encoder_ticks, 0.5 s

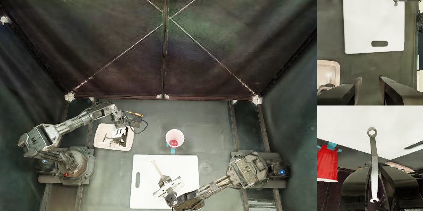R joints 25 24 2 -43 70 -81, -70 -8 101, 58 26 -77, -53 84 -11, 10. L joints 40 -7 25 -33 83 44, 86 187 181, -51 -22 -83, -86 2 52, 26. Camera -219 12 1239, 44 1 -90, 2 -100 0
2335,2326,2075,1562,2842,1130,10,2500,1968,2336,1674,2988,2551,26

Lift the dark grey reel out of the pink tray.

2335,2326,2075,1562,2842,1130,0,2586,1912,2406,1793,2987,2685,27
